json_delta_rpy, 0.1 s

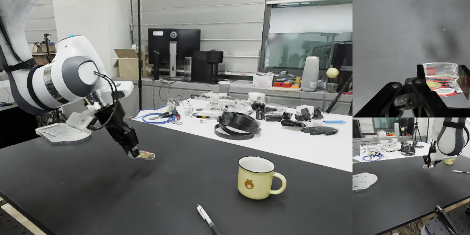R 484 36 89, 32 -21 -92, 28 95 -12, 41. Camera 2 -449 399, 79 53 -29, 56 -83 0

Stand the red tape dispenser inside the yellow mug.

{"arm": {"position": {"x": 4.5, "y": -10.8, "z": 4.9}, "rotation": {"roll": -0.5, "pitch": 1.8, "yaw": 2.2}, "grip": 0.00}}
